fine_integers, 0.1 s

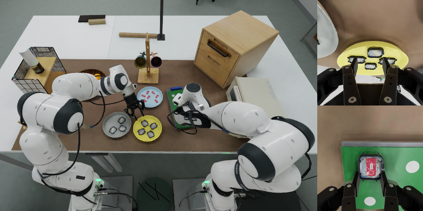R 364 -189 40, -1 0 -100, 98 17 -1, 37. L 378 92 55, -52 -37 -77, 57 -82 1, 48. Camera -156 -12 1037, 53 -2 -85, -1 -100 2
36358,-18908,3955,-20120,-24011,89,3723,37818,9161,5534,26452,8308,-9520,4827

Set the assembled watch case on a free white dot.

36403,-18949,3980,-20164,-24026,104,0,37966,9348,5488,26443,8311,-9595,4842
